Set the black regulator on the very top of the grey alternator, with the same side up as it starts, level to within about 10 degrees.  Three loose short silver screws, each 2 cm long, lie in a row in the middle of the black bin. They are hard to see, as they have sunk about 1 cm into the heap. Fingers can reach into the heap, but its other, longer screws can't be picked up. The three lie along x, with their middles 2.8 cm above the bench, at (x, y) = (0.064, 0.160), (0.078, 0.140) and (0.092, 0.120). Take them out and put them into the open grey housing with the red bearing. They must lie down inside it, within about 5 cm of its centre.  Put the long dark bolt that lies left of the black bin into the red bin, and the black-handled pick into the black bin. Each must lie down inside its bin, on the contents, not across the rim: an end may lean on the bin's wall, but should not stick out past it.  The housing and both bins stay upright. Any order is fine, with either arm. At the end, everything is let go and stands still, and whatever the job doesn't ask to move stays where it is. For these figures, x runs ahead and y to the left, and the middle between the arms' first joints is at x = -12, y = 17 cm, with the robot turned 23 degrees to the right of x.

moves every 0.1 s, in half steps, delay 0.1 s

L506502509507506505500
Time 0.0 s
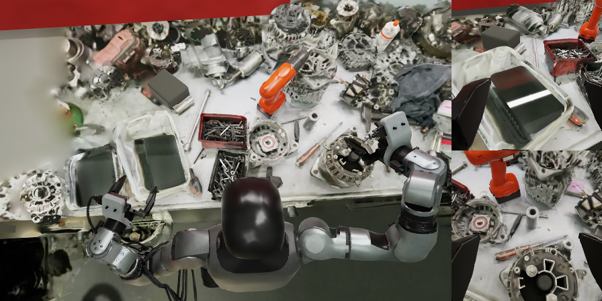C573 R580670314464561571590503543082e593662249 L445690287535525590594497465082e446711231

L510504520513514512500
L520504535523524524500
L528506545529532531500
L536508554536538537500e518522508
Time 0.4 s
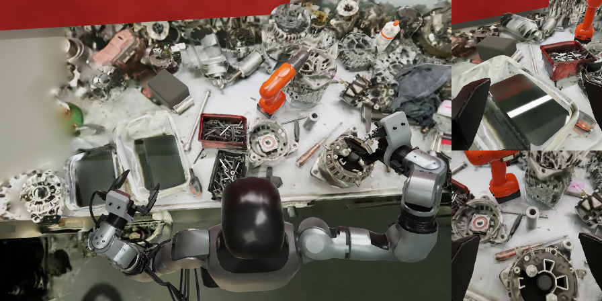C573 R580670314464561571590503543082e593662249 L448691292543518588589510455082e448714234

L542510557538542543500e512514508
L550508553540544547500
L553504550543542548500
L552510544541540549460
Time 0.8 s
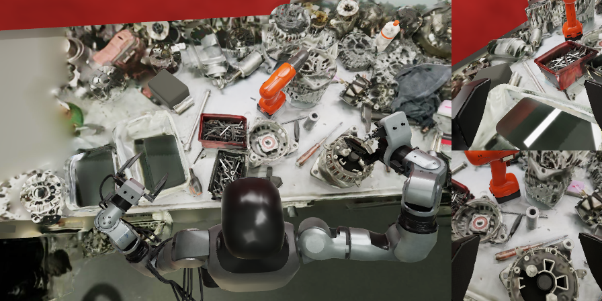C573 R580670314464561571590503543082e593662249 L455692302560511579569543442082e449717237

L553512540539538551460e490496531
L554514532537538551460e483488526
L555514527539538551471
L554510523541540551484
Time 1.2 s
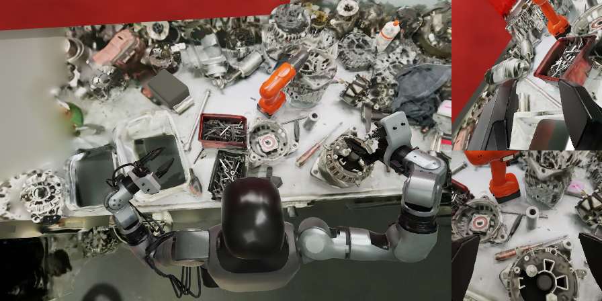C573 R580670314464561571590503543082e593662249 L464695309573514567539572443025e448717245

L552514522538540553495e483482544
L548520516536538554500e477474537
L548522513535540552500
L545520511537540550500
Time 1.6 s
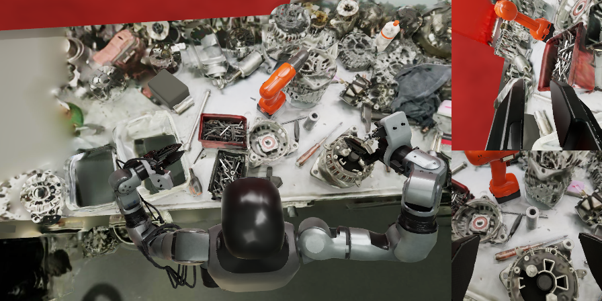C573 R580670314464561571590503543082e593662249 L472698312581525553501590456020e446714253

L541522510535540552500
L536528507531540553500e484462542
L532530506530540555500e480454541
L527532503526542556500
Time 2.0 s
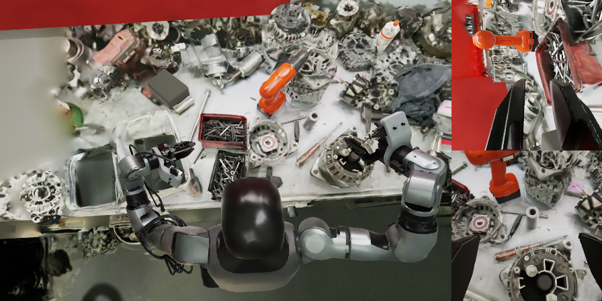C573 R580670314464561571590503543082e593662249 L478702314581544540462590478020e445709263

L527528504525544552500
L519532504522542555500
L513534503520542557500
L507536503516540558500
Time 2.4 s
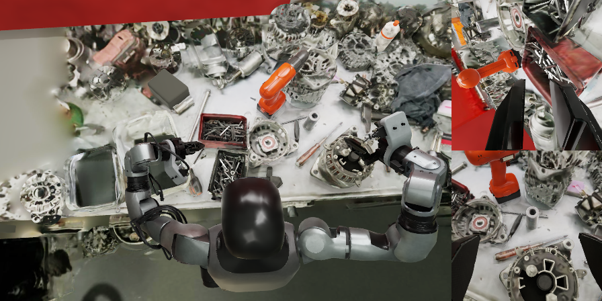C573 R580670314464561571590503543082e593662249 L483707316571564527432574504020e444701271

L503536504512540559500
L496536503506538560500
L491534504503536563500
L484534503497532564500
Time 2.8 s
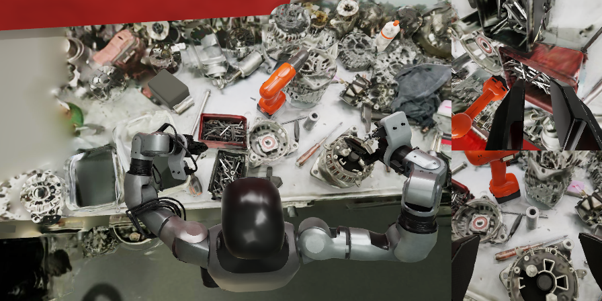C573 R580670314464561571590503543082e593662249 L483713317549585518414544526020e445690278

L478532503495528566500
L474532501491524565500
L474532501490524561500
L478532503492518551500
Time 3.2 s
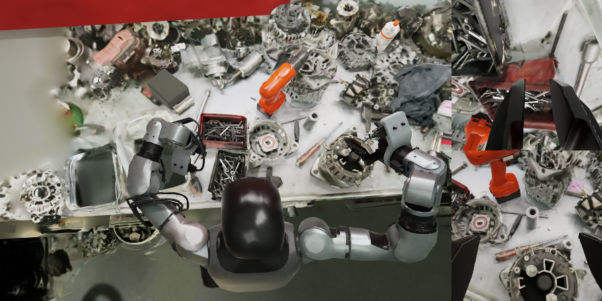C573 R580670314464561571590503543082e593662249 L480718317514599509409510540020e450681285

L480532504494514540500
L491534504499508523500
L497534507502504510500
L502530508
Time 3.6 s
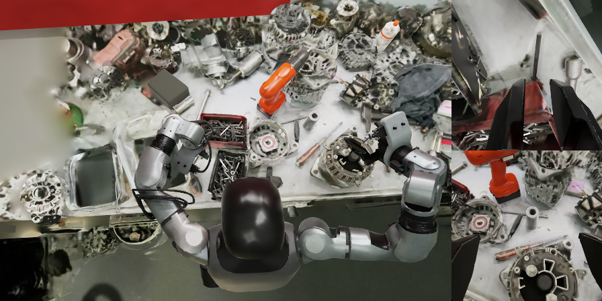C573 R580670314464561571590503543082e593662249 L476727316496600502411495545020e454681288

L507518513507502496500
L507502515507502496500e502498502
L509490514507502496500e502486502
L504486511508502498500
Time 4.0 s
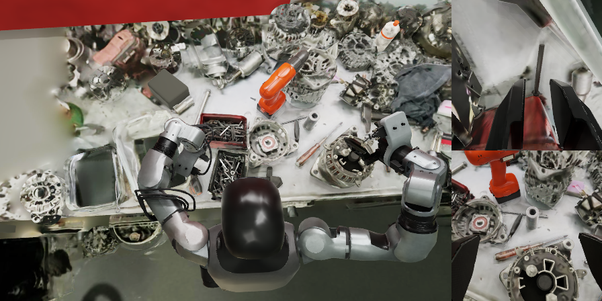C573 R580670314464561571590503543082e593662249 L477731317496600503411495545020e454685288

L504490507
L506488507
L508488509505502497500
L508488507
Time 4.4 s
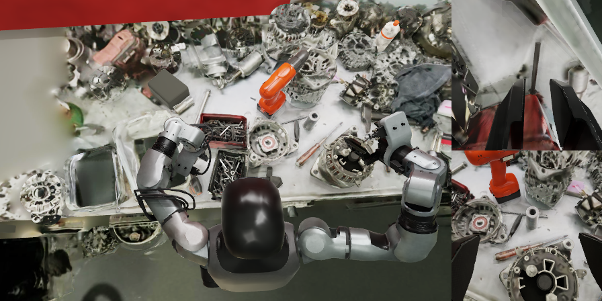C573 R580670314464561571590503543082e593662249 L476730317496600504411495545020e454684288

L505492505
L505496503
hold
hold
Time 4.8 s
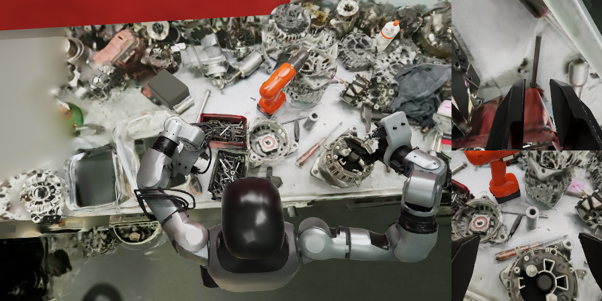C573 R580670314464561571590503543082e593662249 L477730318497600506411495546020e454683288

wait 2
L500502500
L498506500
L498508500
L498510500
L498510500
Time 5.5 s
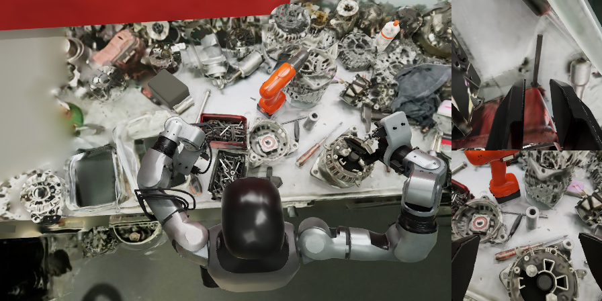C573 R580670314464561571590503543082e593662249 L477730318497600506411495546020e454684288

L498512498e498492498
L498512498e496488499
L492510500
L495512497
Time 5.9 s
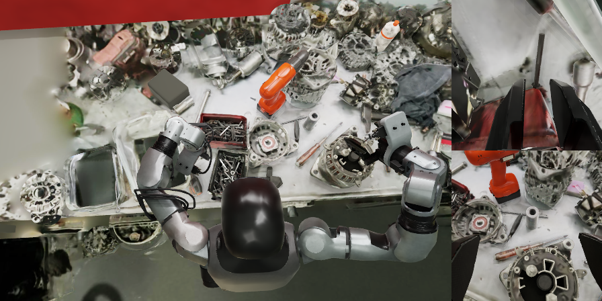C573 R580670314464561571590503543082e593662249 L477732318498600506411496546020e454683288

L496510499
L496510499
L498510498
L498510498
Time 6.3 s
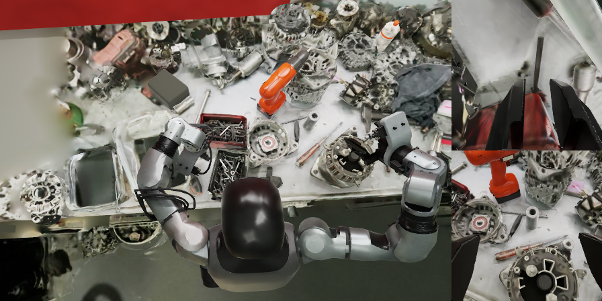C573 R580670314464561571590503543082e593662249 L477733318497600506411495546020e454684288

L498510498
L498510500e498492498
L498510500e498490498
L494512499
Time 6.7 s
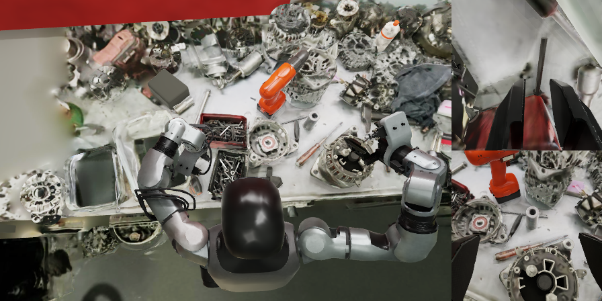C573 R580670314464561571590503543082e593662249 L477734319498600506411496546020e454684288

L495516497
L493514497
L496512499
L498510500
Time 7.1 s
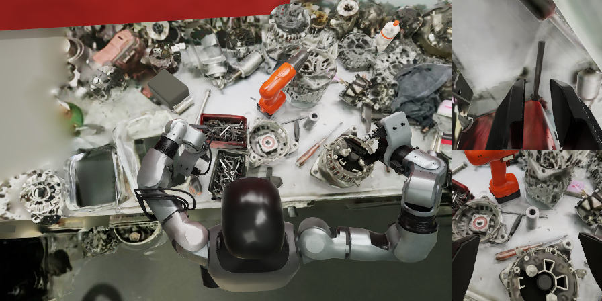C573 R580670314464561571590503543082e593662249 L477736319497600506411495546020e454684288

L498510500e498490498
L498510498e496488499
L494512499
L495516495
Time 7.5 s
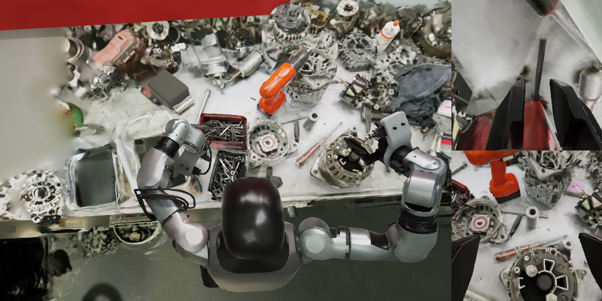C573 R580670314464561571590503543082e593662249 L477737319498600506411495546020e454683288

L493514497
L497514496
L500512500e498492498
L500512500e498488500
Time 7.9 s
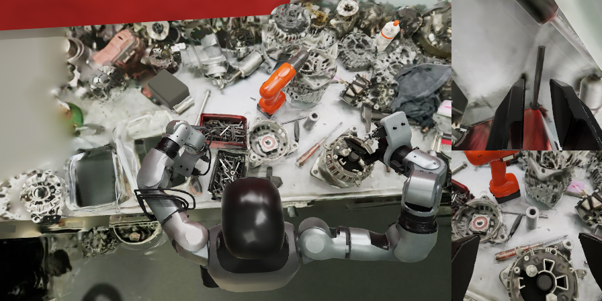C573 R580670314464561571590503543082e593662249 L477738319498600506411496546020e454683288

L493514497
L491516496
L500500500500500500500
hold
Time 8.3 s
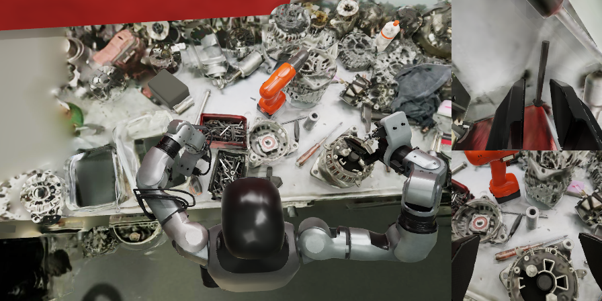C573 R580670314464561571590503543082e593662249 L478738319499600507411496546020e454682288

L499500496
hold
hold
L502500498498500500480
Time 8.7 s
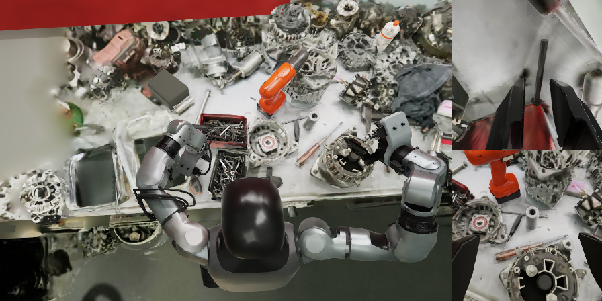C573 R580670314464561571590503543082e593662249 L478738320499600507411496546020e454682288

L502500498500500500480
L500500498500500500493
hold
hold
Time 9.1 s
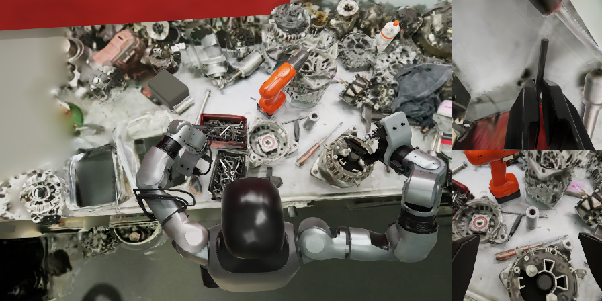C573 R580670314464561571590503543082e593662249 L478738319499600507412496547005e454681288

hold
L498486492500496498496
L500470488500494498496
L506448478500490498496
L510436471497488496496
